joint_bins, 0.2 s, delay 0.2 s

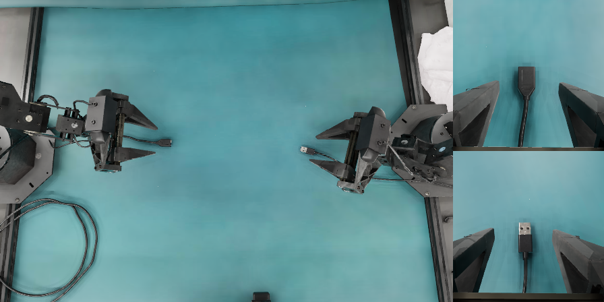R joints 25 -12 78 65 -37 -28, -1 -204 49, 24 74 -62, 95 -31 0, 45. L joints 12 -7 71 28 -26 -17, 24 154 44, -4 -78 -63, -100 5 1, 44. Camera -128 -6 676, 20 0 -98, -2 -100 0

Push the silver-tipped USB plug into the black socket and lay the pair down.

128 128 128 128 128 128 201 128 128 128 127 128 129 201
